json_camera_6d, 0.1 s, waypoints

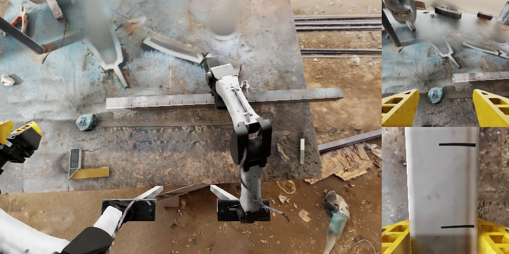R 153 -119 829, 34 16 93, 6 98 -19, 47. L -435 -3 481, 11 -76 64, 99 4 -12, 64. Camera 804, 2 -22 -98
{"right": {"position": [0.153, -0.119, 0.829], "rotation": [0.938, -0.120, -0.325, 0.059, 0.979, -0.193], "gripper": 0.047}, "left": {"position": [-0.435, -0.003, 0.481], "rotation": [-0.071, -0.650, -0.756, 0.992, 0.036, -0.124], "gripper": 0.064}}

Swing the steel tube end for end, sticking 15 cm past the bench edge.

{"right": {"position": [0.181, -0.104, 0.833], "rotation": [0.881, -0.152, -0.447, 0.049, 0.971, -0.234], "gripper": 0.004}, "left": {"position": [-0.435, -0.003, 0.481], "rotation": [-0.071, -0.657, -0.750, 0.992, 0.035, -0.124], "gripper": 0.065}}
